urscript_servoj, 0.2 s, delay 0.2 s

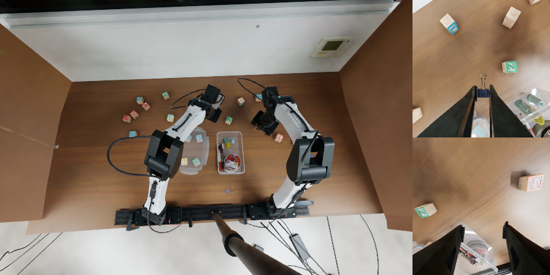R joints 1 109 83 -61 -2 43, 362 -235 102, 4 4 -100, -66 -75 -5, 59. L joints -30 126 100 -37 1 3, 459 -16 95, 38 -24 -89, -53 -85 0, 18. Camera 15 41 918, 36 -2 -93, -5 -100 0
servoj([0.0210, 1.9030, 1.4453, -1.0664, -0.0276, 0.7562]) # right
rq_move(97) # right
servoj([-0.5153, 2.1981, 1.7420, -0.6502, 0.0160, 0.0580]) # left
rq_move(208) # left

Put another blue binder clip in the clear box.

servoj([-0.0784, 2.0379, 1.6411, -1.1139, -0.0187, 0.8553]) # right
rq_move(95) # right
servoj([-0.6165, 1.9963, 1.5288, -0.5653, 0.0016, 0.0256]) # left
rq_move(247) # left
